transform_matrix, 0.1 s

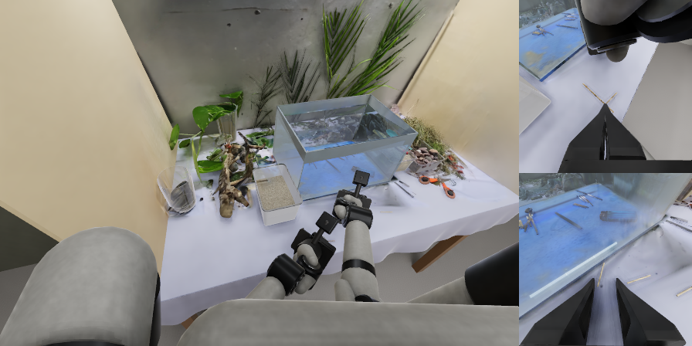R 589 -256 12, 75 -29 -59, -36 -93 0, 33. L 408 -122 38, 62 -55 -57, -66 -75 0, 0. Base. Camera 68 62 663, 70 1 -72, 2 -100 1
right matrix: 0.554 -0.361 0.751 0.589 -0.217 -0.933 -0.288 -0.256 0.804 -0.003 -0.594 0.012; gripper: 0.033
left matrix: 0.423 -0.662 0.618 0.408 -0.376 -0.749 -0.545 -0.122 0.824 -0.002 -0.566 0.038; gripper: 0.000
base: 0.000 0.000 0.000

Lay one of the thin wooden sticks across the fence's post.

right matrix: 0.550 -0.360 0.754 0.589 -0.210 -0.933 -0.292 -0.259 0.808 0.002 -0.589 0.012; gripper: 0.034
left matrix: 0.422 -0.661 0.620 0.409 -0.376 -0.750 -0.544 -0.122 0.825 -0.003 -0.565 0.038
